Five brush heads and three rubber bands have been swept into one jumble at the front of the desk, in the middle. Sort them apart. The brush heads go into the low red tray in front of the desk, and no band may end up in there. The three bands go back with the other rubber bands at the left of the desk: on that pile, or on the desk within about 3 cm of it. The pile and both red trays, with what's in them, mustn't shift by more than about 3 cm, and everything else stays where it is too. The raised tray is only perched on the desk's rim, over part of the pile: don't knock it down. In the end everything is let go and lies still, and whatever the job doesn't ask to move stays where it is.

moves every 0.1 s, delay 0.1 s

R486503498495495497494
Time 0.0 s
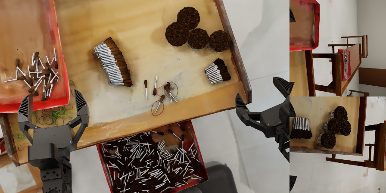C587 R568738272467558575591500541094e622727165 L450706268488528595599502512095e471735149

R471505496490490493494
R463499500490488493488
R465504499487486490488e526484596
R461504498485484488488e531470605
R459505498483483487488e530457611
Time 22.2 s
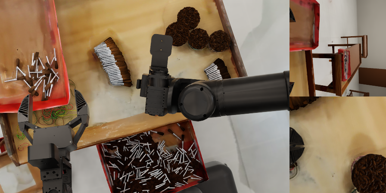C587 R509761273501598518600501492004e590674254 L450706268488528595599502512095e471735149

R502497499
R501486498500500499504
R501476498
R500470492
R503470485
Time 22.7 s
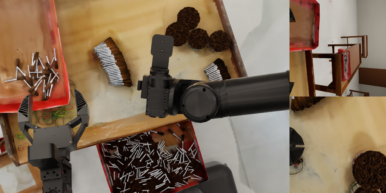C587 R510754271502598518600499491004e591672255 L450706268488528595599502512095e471735149

R501481488
R499491497
R500498501
R500498502
R500498502
R500498502
R500498502
R500498501
R500498501
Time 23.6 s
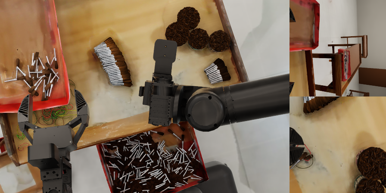C587 R511750268502598518600500492004e593670255 L450706268488528595599502512095e471735149

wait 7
R495502486500493501500
R491504473501487501500
R489505466502484501500
R489505465502483501500
R489505466502483501500
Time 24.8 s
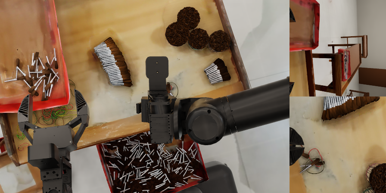C587 R507750258497598519600501509003e592670255 L450706268488528595599502512095e471735149

R489505467501483501500
R489505466501483501500
R489505467502484501500e487493500
R489505466502483501500e485493500
R490504468502483501500
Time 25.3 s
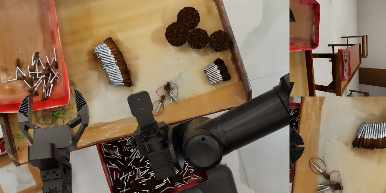C587 R502752240489597520592503538003e587669255 L450706268488528595599502512095e471735149

R490507467502484501500
R490509467502484501500
R492515468502483501500
R493519470501483501500
R495526474501484501500e491520495
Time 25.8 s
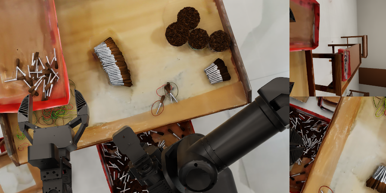C587 R496757223480596518575503566003e579671254 L450706268488528595599502512095e471735149

R495530480502484501500e494525494
R499535484501484500500
R500535489501484500500
R502536495502485500500e502522494
R502537496502485500500e505527493
